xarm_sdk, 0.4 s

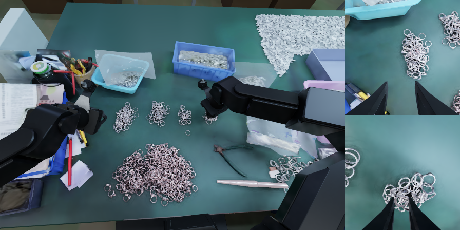R 548 -167 28, 1 0 -100, 42 -91 1, 19. L 524 237 105, 47 -22 -85, -42 -91 0, 37. Base. Camera 264 46 583, 46 -9 -88, -10 -99 6
right.set_servo_cartesian([547.5, -167.1, 28.5, 179.7, -0.3, 25.1])
right.set_gripper_position(163)
left.set_servo_cartesian([523.7, 237.0, 105.4, 179.9, -31.5, -25.0])
left.set_gripper_position(317)
base.move(0.0, 0.0, 0.0)

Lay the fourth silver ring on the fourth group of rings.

right.set_servo_cartesian([550.9, -170.7, 28.0, 179.6, -0.5, 24.3])
right.set_gripper_position(0)
left.set_servo_cartesian([523.9, 237.1, 105.2, 180.0, -31.4, -25.0])
left.set_gripper_position(325)
